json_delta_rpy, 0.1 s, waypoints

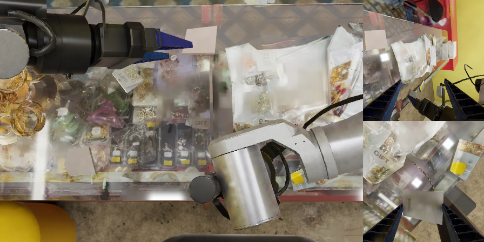R 255 -97 21, 17 -19 -97, -75 -66 0, 71. L 445 43 196, 21 -85 -49, -11 -52 85, 80. Camera 154 4 893, 24 4 -97, 0 -100 -4

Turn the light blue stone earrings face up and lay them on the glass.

{"right": {"position": {"x": 0.6, "y": 0.7, "z": 14.7}, "rotation": {"roll": 0.1, "pitch": -0.2, "yaw": 0.2}, "grip": 0.53}, "left": {"position": {"x": 0.5, "y": 0.3, "z": -0.1}, "rotation": {"roll": -0.1, "pitch": 0.0, "yaw": 0.0}}}
